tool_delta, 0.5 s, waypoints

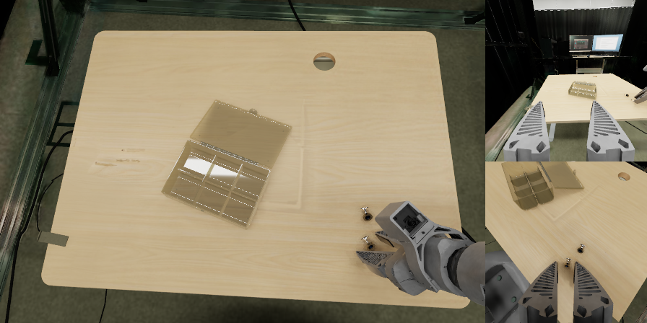R 185 754 117, -23 94 26, 75 0 66, 42. L -236 601 -40, 7 36 93, 100 1 -8, 119. Camera 783, -6 93 36, 100 7 0

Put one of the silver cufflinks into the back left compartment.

R501502510500500500499 L500500500500500500499
